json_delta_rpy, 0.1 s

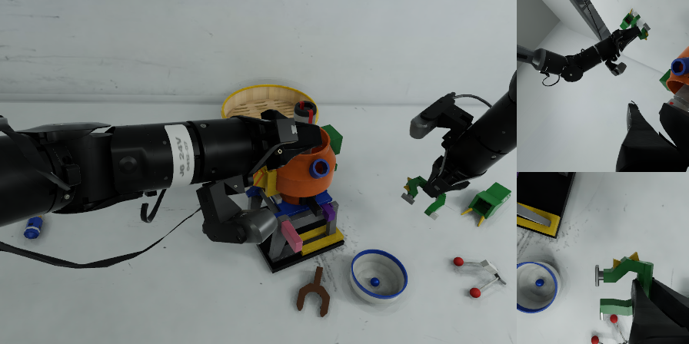R 439 -270 103, 23 20 -95, 69 -73 1, 14. L 332 -31 272, 48 -84 -24, 55 50 -67, 29. Camera 14 19 515, 74 -1 -67, 0 -100 1

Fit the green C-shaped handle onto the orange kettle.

{"right": {"position": {"x": -2.9, "y": 9.7, "z": 9.5}, "rotation": {"roll": 1.9, "pitch": -1.6, "yaw": -0.3}, "grip": 0.00}, "left": {"position": {"x": -0.4, "y": 0.4, "z": -0.3}, "grip": 0.28}}
